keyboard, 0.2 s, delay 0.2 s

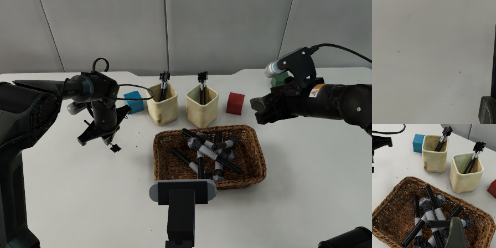R 163 492 505, -47 59 65, 81 0 58, 50. L -223 760 615, -14 98 11, 68 1 73, 4. Camera 834, 0 75 66, 100 0 0

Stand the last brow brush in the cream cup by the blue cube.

R> x1 L> r1 x4
